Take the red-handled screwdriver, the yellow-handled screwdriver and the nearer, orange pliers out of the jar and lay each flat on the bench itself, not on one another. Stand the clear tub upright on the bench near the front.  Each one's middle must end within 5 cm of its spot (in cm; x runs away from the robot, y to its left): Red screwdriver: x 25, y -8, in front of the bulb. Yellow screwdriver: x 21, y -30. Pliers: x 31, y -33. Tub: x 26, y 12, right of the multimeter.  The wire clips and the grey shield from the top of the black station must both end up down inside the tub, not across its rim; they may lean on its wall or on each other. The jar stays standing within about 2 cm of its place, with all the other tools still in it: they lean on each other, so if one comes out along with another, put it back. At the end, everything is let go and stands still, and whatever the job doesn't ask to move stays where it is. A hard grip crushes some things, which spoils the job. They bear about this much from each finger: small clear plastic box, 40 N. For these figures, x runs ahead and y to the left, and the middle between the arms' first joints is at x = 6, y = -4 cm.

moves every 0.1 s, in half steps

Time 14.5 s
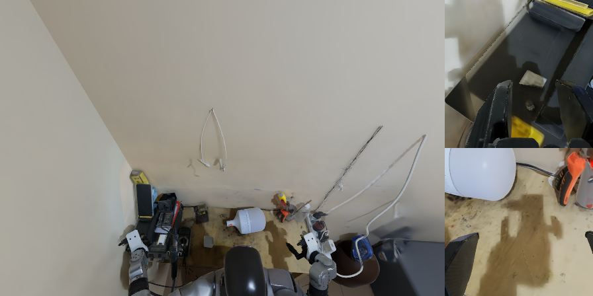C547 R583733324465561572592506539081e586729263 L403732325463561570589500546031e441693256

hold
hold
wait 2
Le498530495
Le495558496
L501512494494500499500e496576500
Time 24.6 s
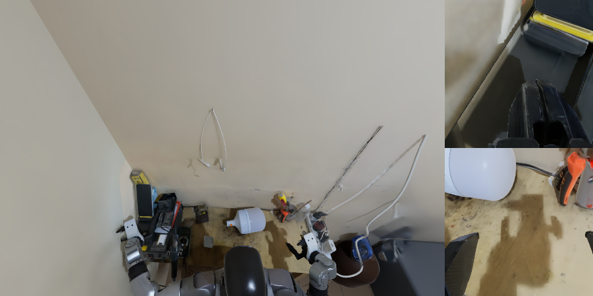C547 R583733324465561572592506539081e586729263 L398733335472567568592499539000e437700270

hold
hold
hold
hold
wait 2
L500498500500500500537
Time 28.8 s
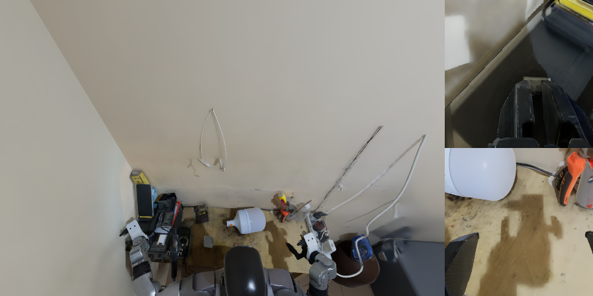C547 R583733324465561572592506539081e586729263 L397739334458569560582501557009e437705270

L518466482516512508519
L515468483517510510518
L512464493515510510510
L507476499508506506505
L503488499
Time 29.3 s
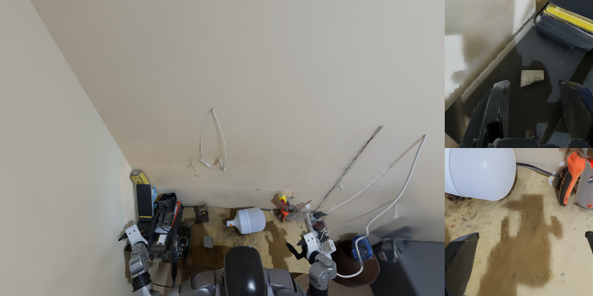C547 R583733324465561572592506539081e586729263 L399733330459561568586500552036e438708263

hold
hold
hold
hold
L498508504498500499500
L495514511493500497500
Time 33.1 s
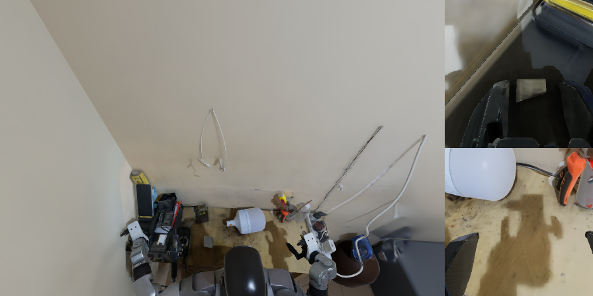C547 R583733324465561572592506539081e586729263 L397740335462566565586500551036e437706269

L502510492
L502510492
L502512492
L502512492
L502510492
L502510492
L502510492
L501510494
L501510494
L502510492
L501510494
L501510494496500498464
L502510492496498498464
L508510497497502496479
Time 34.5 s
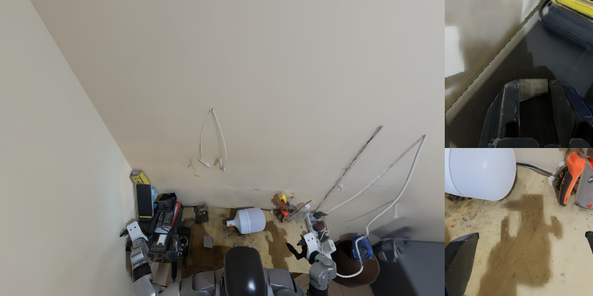C547 R583733324465561572592506539081e586729263 L396740335460565564585501552022e437706269

L508510497497502496479
L508510497498502495479
L507502499
L504496500
L504488502
L501482503
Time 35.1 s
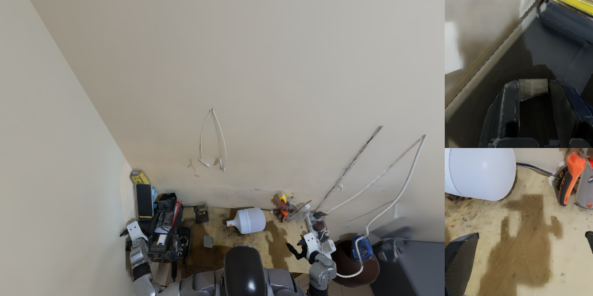C547 R583733324465561572592506539081e586729263 L397740334462568563586500551022e437706270

L501468503
L500454504
L499446506506500505490
L496436514510500507490
L497442521512502508490
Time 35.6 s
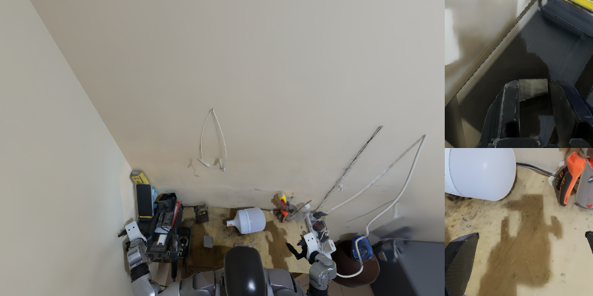C547 R583733324465561572592506539081e586729263 L398737331464572560586500551022e437703269

L495456520510500507490
L495466520511500505490
L495468520512500508490
L495468520512502508490
L495468520512502508490
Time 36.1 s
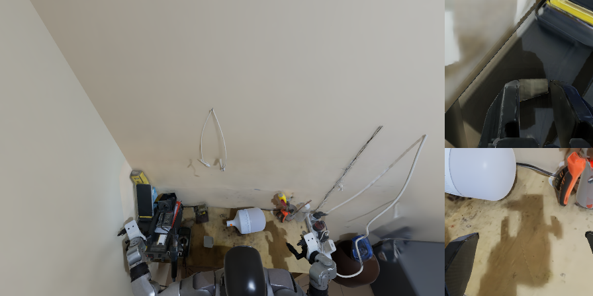C547 R583733324465561572592506539081e586729263 L398735332464570561586500551022e437703270

L495476515508500506490
L496484509505500503490
L497492505
L499496502
hold
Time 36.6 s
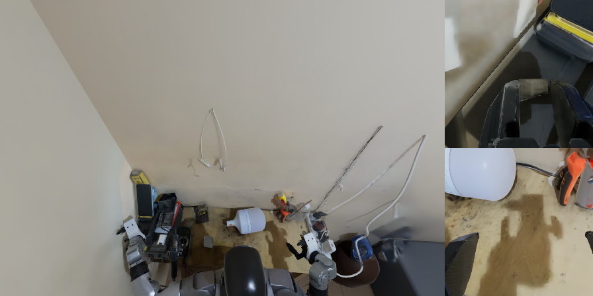C547 R583733324465561572592506539081e586729263 L397732334462568563586500552022e437702270

hold
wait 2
L506500496499508502490
L511500490499514502490
L519498483500524504490
L524496478500532504490
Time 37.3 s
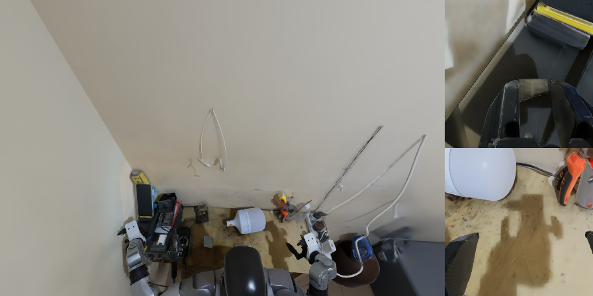C547 R583733324465561572592506539081e586729263 L400733331469568566591501542022e437703267

L529494476502538505490
L528490478504538506490
L529490476504538506490
L529490476504538506490
L533492472504538506490
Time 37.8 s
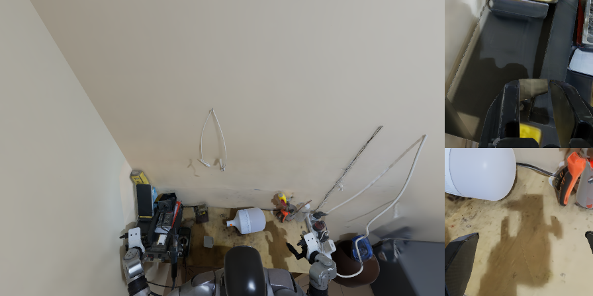C547 R583733324465561572592506539081e586729263 L407732326488567573599503514022e440703258

L535494468503540508490
L537496464509538509490
L538498463516534508490
L541500460521532508490
L545502457523532508490
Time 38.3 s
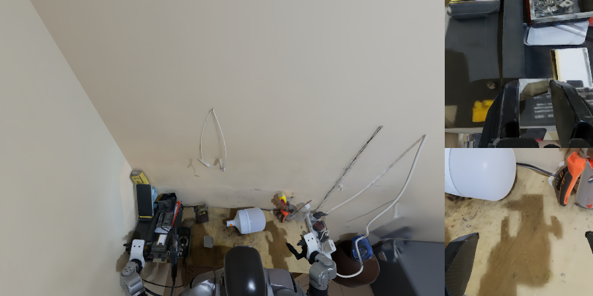C547 R583733324465561572592506539081e586729263 L414732318504560580599507490022e444706249

L549504452523532508490
L553510450521532508490
L554512451520532509490
L555512453521532508490
L559512459521534508490
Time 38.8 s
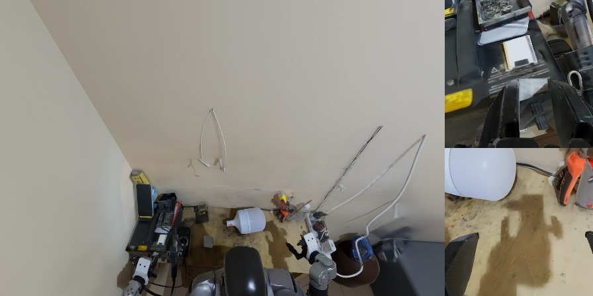C547 R583733324465561572592506539081e586729263 L426733307522543588593518468022e454715240

L560514462521534508490
L567520465513522502490
L573522468506514496490
L584522478499510493490
L585522485499508493490
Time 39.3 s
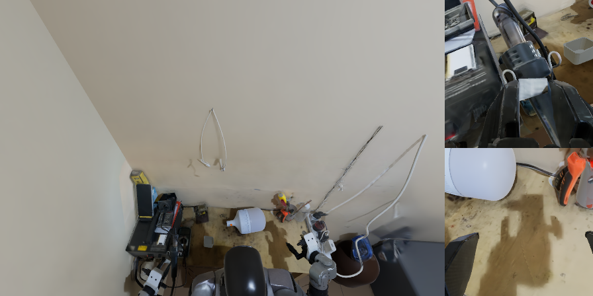C547 R583733324465561572592506539081e586729263 L441736301534536587587522457022e464720235

L585524494498504490490
L584524500498504490490e551492477
L585526507498504490490e545494484
L586528510498506490490
L583532517496504489490
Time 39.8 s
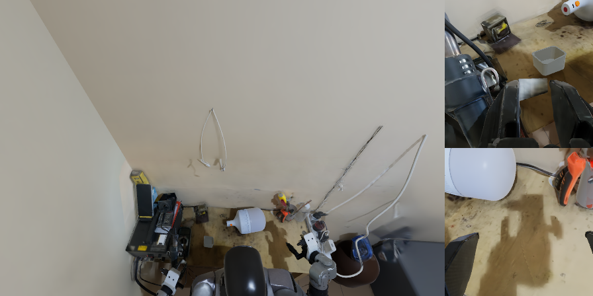C547 R583733324465561572592506539081e586729263 L458741302538534586587517454022e474720231

L581534521493502488490
L578538526489498486490
L576538532489498486490
L573540537490498484490
L570540540490498484490
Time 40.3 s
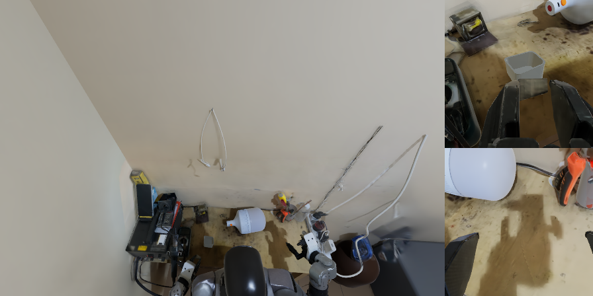C547 R583733324465561572592506539081e586729263 L473750310540537584588509454022e479725233

L565542544488496483490
L564542546486496482490
L555542553486496487490e486540533
L547542555488498492490e480544542
L527540559490498498490
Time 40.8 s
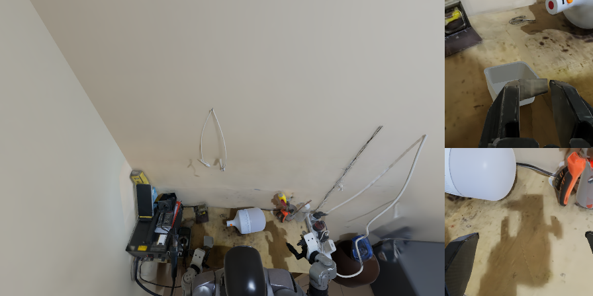C547 R583733324465561572592506539081e586729263 L481758323539540583590501457022e476735241

L511540561489498499490
L504532548491500500490
L502526534491500500490
L507516514495500497490
L514508502
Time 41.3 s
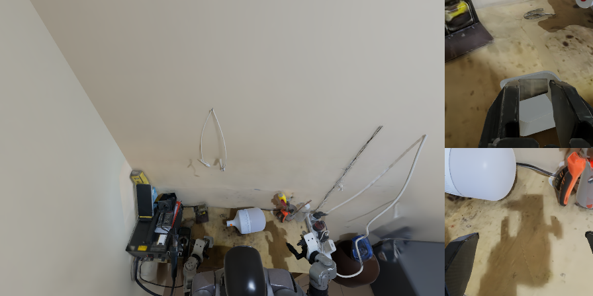C547 R583733324465561572592506539081e586729263 L479763332537544582591502458022e472742251

L517502497
L519500498
L519498498
L519498498
L516496499
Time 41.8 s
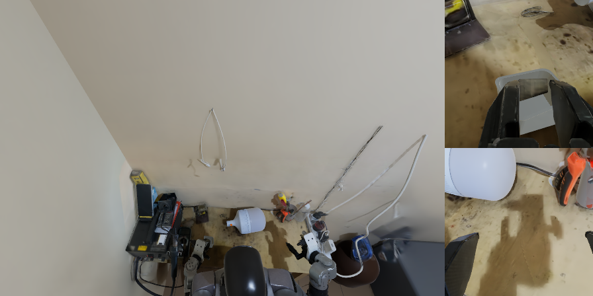C547 R583733324465561572592506539081e586729263 L481764332538544581591500458022e473742251

L511496501
L504498500
hold
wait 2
L501504503496500503490
L500510504494500504490
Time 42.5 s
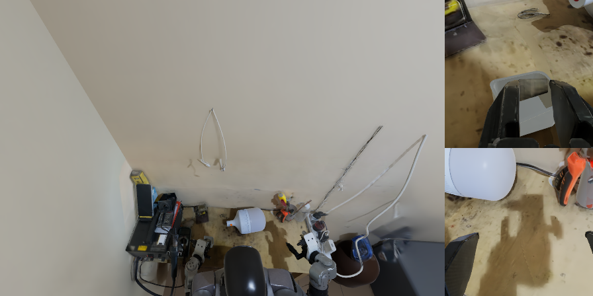C547 R583733324465561572592506539081e586729263 L482764332538545581591500458022e473742251

L499518506489500504490
L499520506488500506490
L498524504489500504490
L498524499495500502490
L498516499
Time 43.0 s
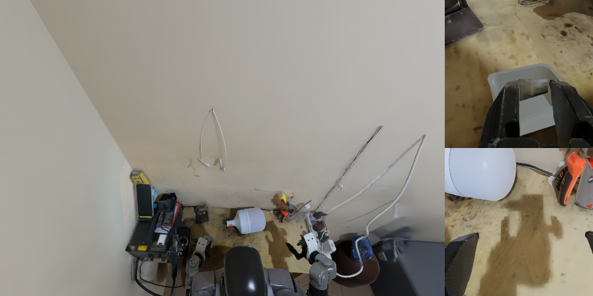C547 R583733324465561572592506539081e586729263 L482767333537550578590499457022e472743253

L500506500
L500502500499500502514
L500502500499500502509
L500502500500500500506
hold
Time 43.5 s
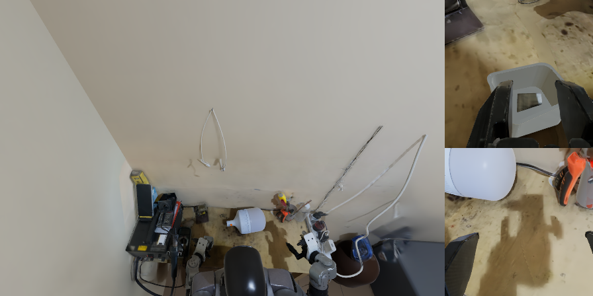C547 R583733324465561572592506539081e586729263 L482768333537550578590500457030e472743253

hold
hold
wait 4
L499488502
L499474502
L517468530507508503525
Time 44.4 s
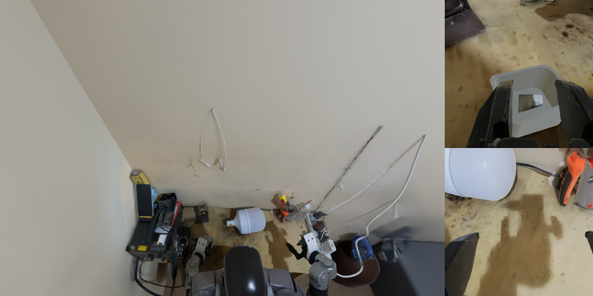C547 R583733324465561572592506539081e586729263 L482766334536550579591501458036e472743255

L533466560515518505525
L544486574510530507520
L545510572497536507508
L543524569486538507500
L538530565481538507500
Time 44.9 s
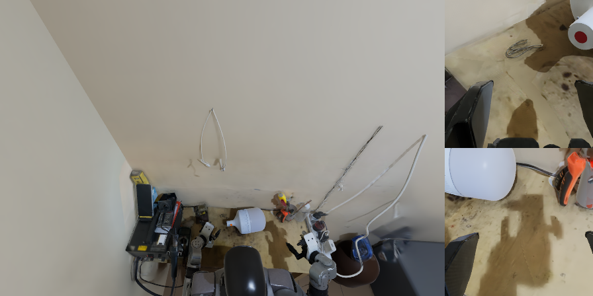C547 R583733324465561572592506539081e586729263 L491762352553548570577507437061e466746275

L533532556479534508500
L531530552481530507500
L526526548484526506500
L522522546487524505500
L518518542490522506500
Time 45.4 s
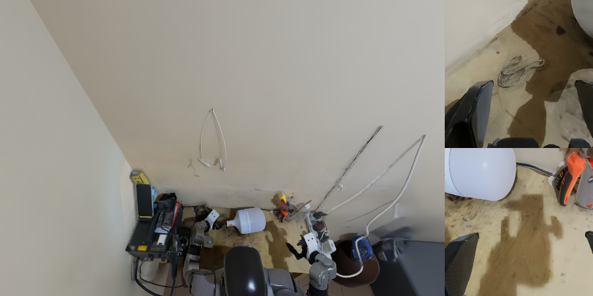C547 R583733324465561572592506539081e586729263 L498767363565557551561501421061e465742295

L515514538491520505500
L510508527494514504500
L507504519496508503500
L504496511
L503490512
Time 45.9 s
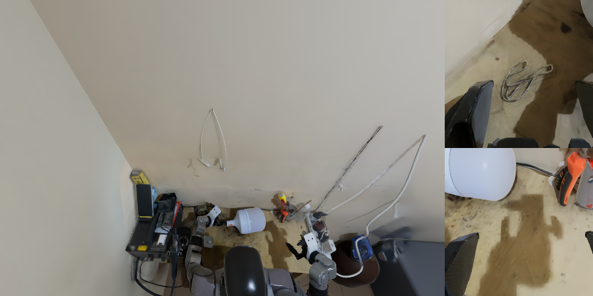C547 R583733324465561572592506539081e586729263 L500771367567561542555498416061e466738302

L501486512
L501486512
L502486510
L502486510
L501488507
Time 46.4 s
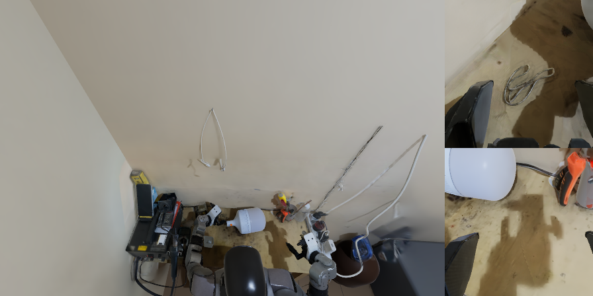C547 R583733324465561572592506539081e586729263 L500770368567561542554499416061e467738303

L500492504
L498496504
L499498502
hold
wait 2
L505506504502500496500
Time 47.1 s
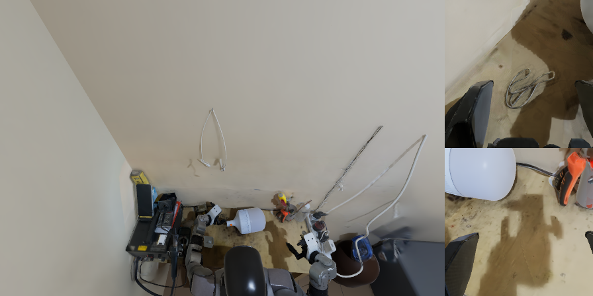C547 R583733324465561572592506539081e586729263 L501769368567560543554499416061e467738303

L511512505505500494500
L517522506507500490500
L523524508509500486500
L517526506504498491500
L511522505503498495500
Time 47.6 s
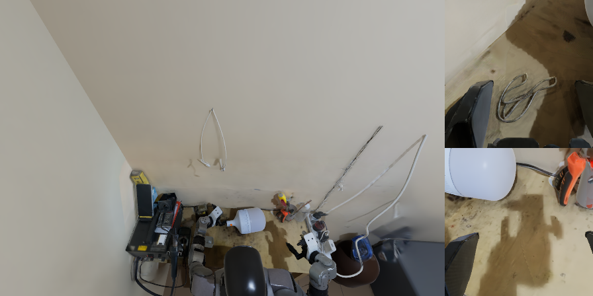C547 R583733324465561572592506539081e586729263 L504774369571555545554499416061e470739304

L507516503
L505518503
L506512501
L504510497
L502508496498500499495
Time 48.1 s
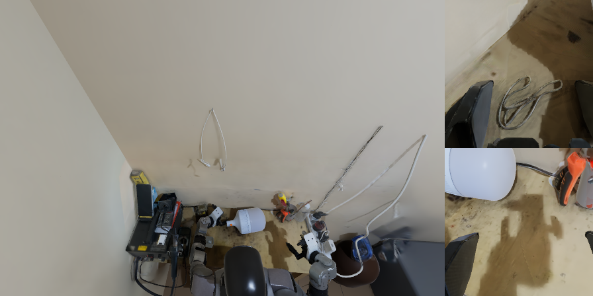C547 R583733324465561572592506539081e586729263 L505775370572553546554500416060e471738305

L502508496498500499495
L503508495497500501495
L503508495497500501495
L503508495497500501495
L503508495497502501495
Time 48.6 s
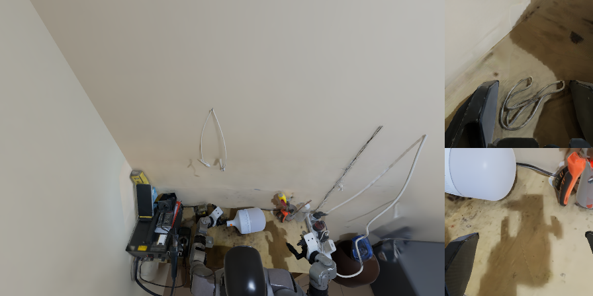C547 R583733324465561572592506539081e586729263 L504775371571552547555501416051e471738305

L503508495497502501495
L501508494497502501495
L500506496497500501495
L500506496497500501495
L500504496498500499495
